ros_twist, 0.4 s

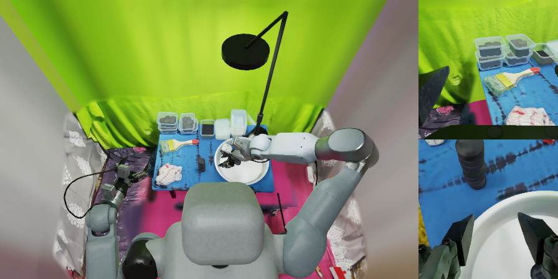R 476 -40 102, 23 52 -83, 93 -36 3, 48. L 423 327 248, 93 -26 -26, -27 -96 -1, 101. Camera -104 22 1216, 54 -1 -84, -3 -100 -1

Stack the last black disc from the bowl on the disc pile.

right_twist: {linear: {x: 0.032, y: -0.086, z: -0.026}, angular: {x: -0.22, y: 0.07, z: 0.29}}
right_gripper: {position: 0.048}
left_twist: {linear: {x: 0.000, y: 0.000, z: 0.000}, angular: {x: 0.00, y: 0.00, z: 0.00}}
left_gripper: {position: 0.101}
